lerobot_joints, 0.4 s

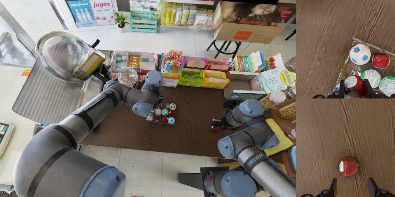R joints -72 -67 -148 -56 90 35, 286 -384 67, 0 0 -100, -30 -95 0, 51. L joints -115 -104 -111 -55 90 -38, 422 3 83, 0 1 -100, 22 -97 -1, 33. Camera 67 48 939, 43 -3 -90, -3 -100 2
{"right_j1.pos": -71.9, "right_j2.pos": -67.0, "right_j3.pos": -147.6, "right_j4.pos": -55.5, "right_j5.pos": 90.2, "right_j6.pos": 35.0, "right_grip.pos": 58, "left_j1.pos": -114.5, "left_j2.pos": -104.1, "left_j3.pos": -111.1, "left_j4.pos": -55.1, "left_j5.pos": 90.2, "left_j6.pos": -37.5, "left_grip.pos": 38}

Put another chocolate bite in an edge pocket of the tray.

{"right_j1.pos": -72.5, "right_j2.pos": -70.6, "right_j3.pos": -146.6, "right_j4.pos": -53.1, "right_j5.pos": 90.1, "right_j6.pos": 34.4, "right_grip.pos": 59, "left_j1.pos": -114.4, "left_j2.pos": -106.4, "left_j3.pos": -112.9, "left_j4.pos": -51.0, "left_j5.pos": 90.2, "left_j6.pos": -37.6, "left_grip.pos": 20}
